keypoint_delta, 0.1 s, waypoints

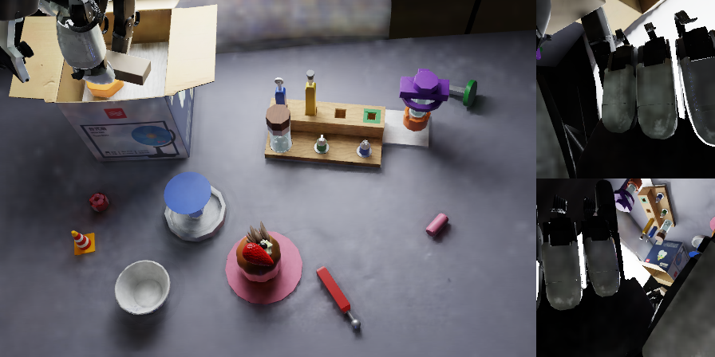R 274 467 214, 0 100 1, 13 1 -99, 93, tips 34 133 69, 38 10 77, 22 73 5, 37 71 -9, 48 71 -25. L -207 473 405, 54 80 -26, 18 19 96, 26, tips 45 -96 69, 44 -44 73, 22 -72 11, 34 -72 -3, 47 -70 -18. Camera 712, -7 88 47, 100 8 0

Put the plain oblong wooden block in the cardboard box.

R499500501502501498502499498 L486537539490503498503506523t500500500
